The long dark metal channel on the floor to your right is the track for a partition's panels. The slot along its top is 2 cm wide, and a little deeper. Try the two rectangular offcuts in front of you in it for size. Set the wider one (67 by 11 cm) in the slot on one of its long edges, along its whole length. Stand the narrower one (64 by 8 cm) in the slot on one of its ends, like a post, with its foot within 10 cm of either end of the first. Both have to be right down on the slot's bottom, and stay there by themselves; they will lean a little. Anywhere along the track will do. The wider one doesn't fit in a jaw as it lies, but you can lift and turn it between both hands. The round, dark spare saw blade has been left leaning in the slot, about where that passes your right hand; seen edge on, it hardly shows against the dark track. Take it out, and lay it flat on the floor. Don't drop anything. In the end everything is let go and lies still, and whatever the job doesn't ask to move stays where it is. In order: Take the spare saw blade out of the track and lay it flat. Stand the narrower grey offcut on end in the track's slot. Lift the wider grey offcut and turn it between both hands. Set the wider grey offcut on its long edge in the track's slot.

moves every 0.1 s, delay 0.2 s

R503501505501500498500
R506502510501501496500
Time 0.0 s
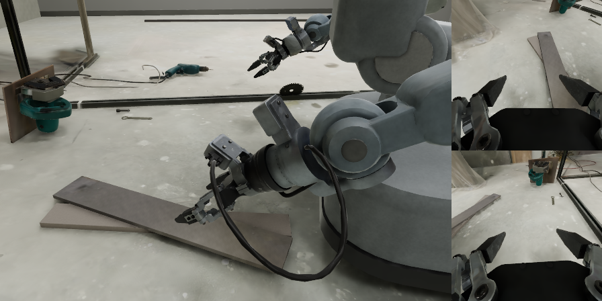C528 R523583562418555486483501599102e651510520 L484589371429561536545500589102e616499330

R514504522503502492500
R520506530505502489500
R527507543507503485494
R532508551508504481494
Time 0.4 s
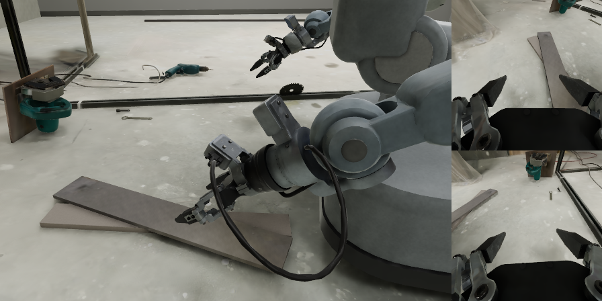C528 R526585568423562488485500599102e651508523 L484589371429561536545500589102e616499330

R535509555508504480492
R535509555508504480495
R537510555508505480494
R536509555508504480500
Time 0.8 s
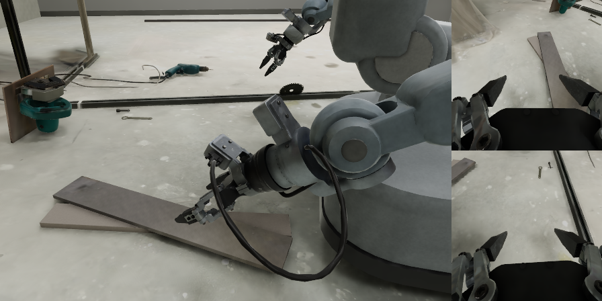C528 R541589590444583501489492599095e649499535 L484589371429561536545500589102e616499330

R536509555508504480494
R536509554508504480500
R538511553507505479494
R537511554508505480500
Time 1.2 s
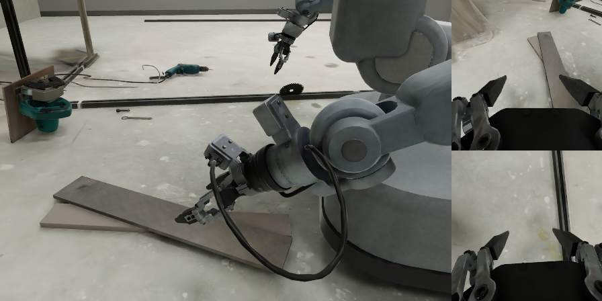C528 R555592612470594513492483598089e643491548 L484589371429561536545500589102e616499330

R536510555508504480494
R538511554507504479500e461477534
R537509555508505480494e455480532
R539509555508505479500
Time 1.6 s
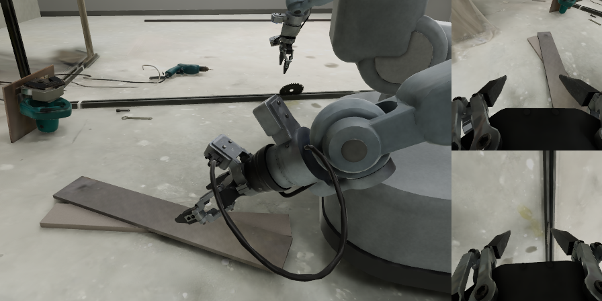C528 R567596631495597523492477597084e633485559 L484589371429561536545500589102e616499330

R535508546507504482495
R527504541506503486500
R516504526504503491500
R509504515502503495500
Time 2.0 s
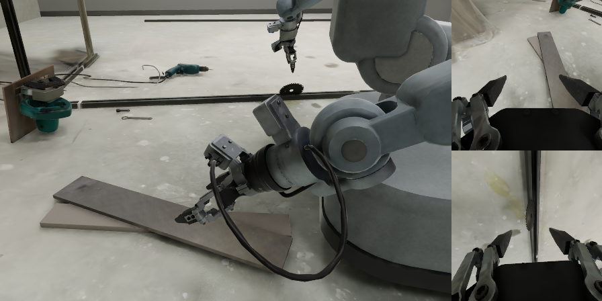C528 R583599653524591534489468594078e616483568 L484589371429561536545500589102e616499330

R504502506
R502501502
hold
hold
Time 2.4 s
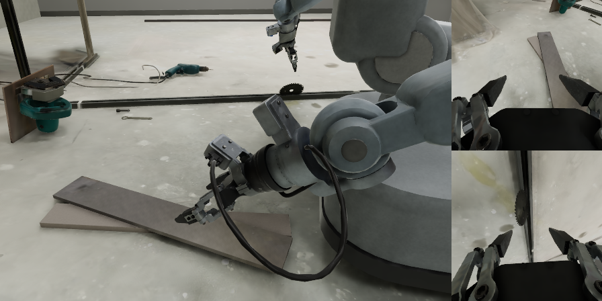C528 R585599657529589535490467594078e612486568 L484589371429561536545500589102e616499330

hold
R500506498502499502494
R500510496505498504494
R501519491509496507484
R501525488512495509487
R504530484513494510479
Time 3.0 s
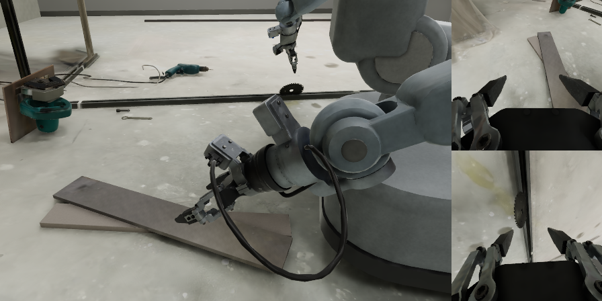C528 R584602657524588541489460591071e615488566 L484589371429561536545500589102e616499330

R502529486514494512485
R502527492509497508480
R503526499505499504487
R499520511503499502484
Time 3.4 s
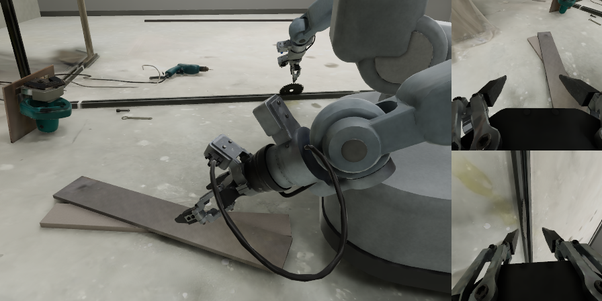C528 R586615652507581559490442581046e627497557 L484589371429561536545500589102e616499330

R502520512500500501490e482514501
R502511509500501500463
R502503504500501499468
R500500501500500500479
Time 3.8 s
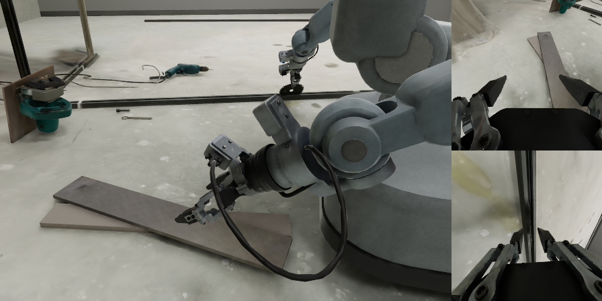C528 R585622655505579561490440579027e625503555 L484589371429561536545500589102e616499330

hold
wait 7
R501492494
R502484489
R501473481503500500499
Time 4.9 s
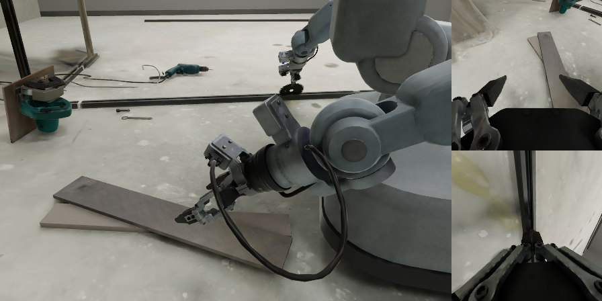C528 R585622656505579561491440579002e625502555 L484589371429561536545500589102e616499330

R500467477506500500499
R499485465512498501499
R500504455517498503499
R504528449514500503499
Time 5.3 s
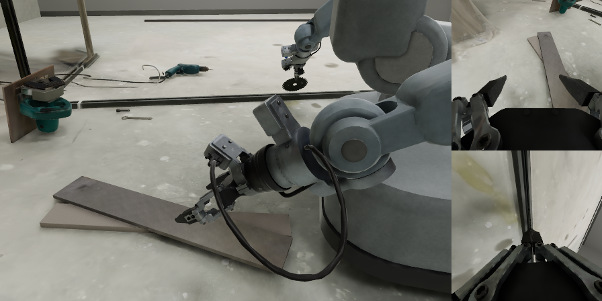C528 R587611649506574567491433574002e634498551 L484589371429561536545500589102e616499330

R502533460512500502499
R496528478509500502499e491531476
R497524487505500501499
R498518497
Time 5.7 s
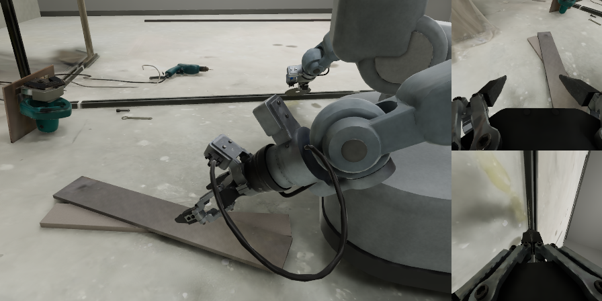C528 R589622631503559581493419559002e639512535 L484589371429561536545500589102e616499330

R498518500
R499510502
R498502501
R498501499500500500514
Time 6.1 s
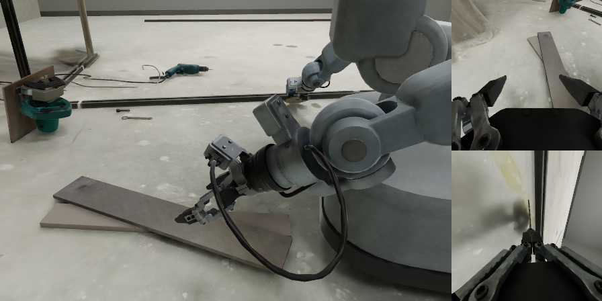C528 R589628631503557582493418557002e635517533 L484589371429561536545500589102e616499330

R498502497500500500512
R498503496500500500525
R498503497500500500518
R498504498501499500527
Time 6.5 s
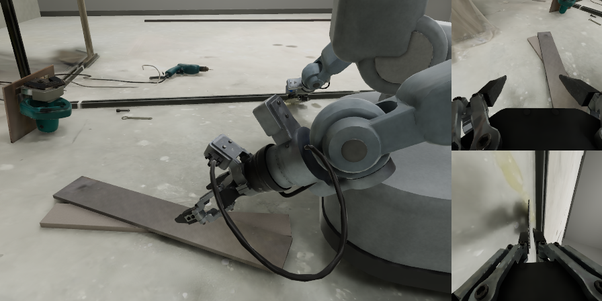C528 R589629630503557582493418557016e635518532 L484589371429561536545500589102e616499330

R498505498501499500518
R499507498500500500526
R498507499500500500518
R497507500500500500523
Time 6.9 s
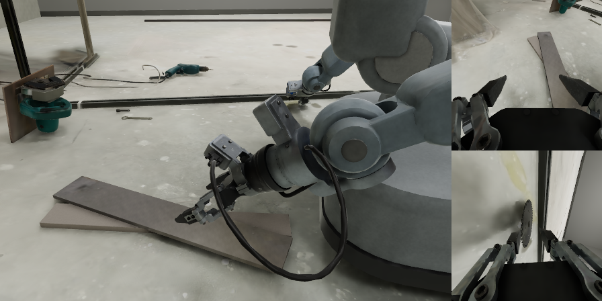C528 R589632629503557582493418557046e634519531 L484589371429561536545500589102e616499330

R498507499500500500515
R499503490501499500510
R500501480
R500501483
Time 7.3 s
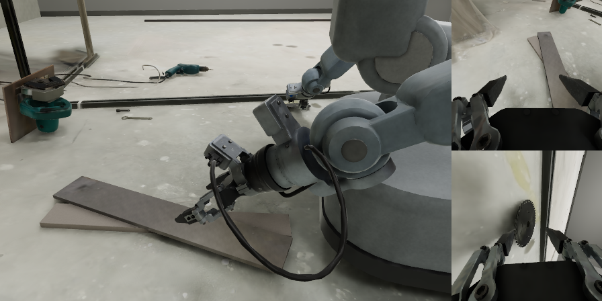C528 R589634629503556582494418557069e633521530 L484589371429561536545500589102e616499330

R498500493
R497498500
R498498501
R498498501
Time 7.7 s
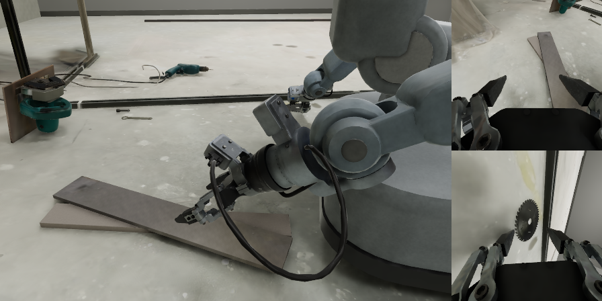C528 R590635624503557582493418557069e634521528 L484589371429561536545500589102e616499330

R498499500
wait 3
R501497489
R502494478
R492493461493501503500
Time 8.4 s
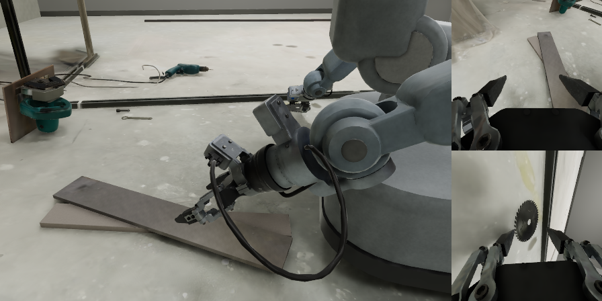C528 R589634624503556583493418556069e635521528 L484589371429561536545500589102e616499330

R481492451487501506500
R464488447482500511500 L499500501
R457488446479500512500 L499500501500499499500
R454486448479500512500 L497501502499499497500
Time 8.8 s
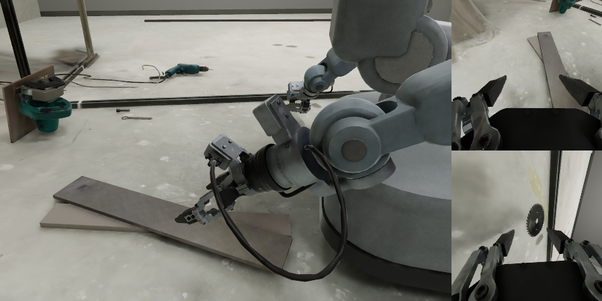C528 R585631608501566575498425566069e642516526 L484589371429561536545500589102e616500330

R453487447478499512500 L495501505499498497500
R456490444478499511500 L492500507499497496500
R458491444479500511500 L492501509499497494500
R456491446480500511500 L490500511499497493500
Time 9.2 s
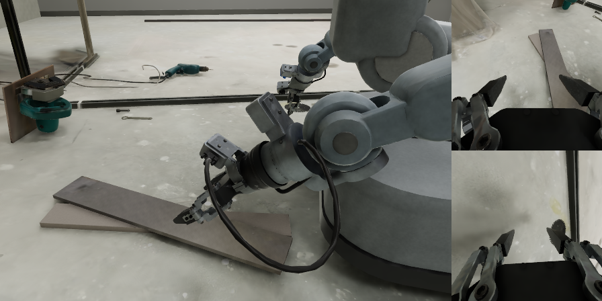C528 R567627586488585551510450586069e646507532 L483590371431564533542500591102e615501329

R457493445480500511500 L489500511498497493500
R457494445481500510500e491498512 L488499511498497493500
R457495445482501509500e487501515 L488499512499497493500
R458497445483500505500 L488499512499496494500e477513494
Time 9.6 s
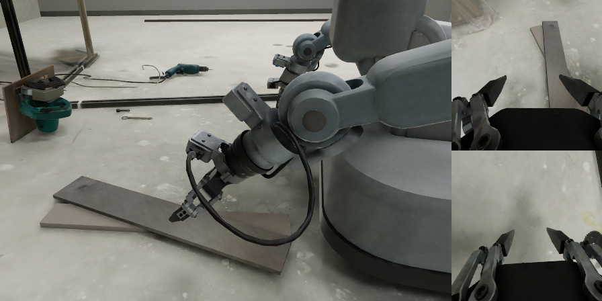C528 R550625563475594524516480597069e645506534 L480591374437572527538498593102e610506330

R459499442483501502500 L489500511498496494500e475511492
R457499442484501501496e463506529 L491502511497498493500
R459500443485500500500e459507528 L490501512498497493500
R460502444485500500494 L489500511498497493500e445485461
